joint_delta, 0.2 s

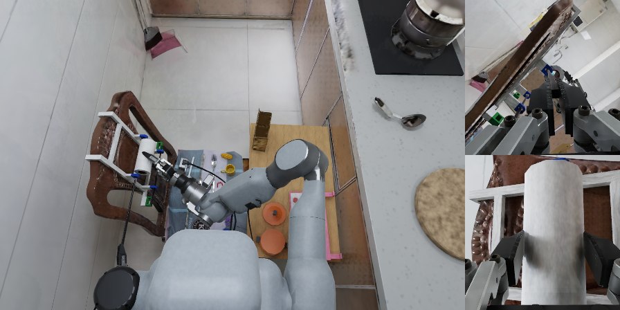R joints 31 87 -104 106 -152 32 -61, 422 282 480, 51 86 9, -1 11 -99, 52. L joints 162 -84 -36 -130 -95 -37 65, 120 306 478, 97 19 13, 0 -57 82, 6. Camera 28 -34 1420, 41 2 -91, 5 -100 1

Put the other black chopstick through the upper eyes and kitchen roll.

R494511505489504503503459 L500507504500498491500494
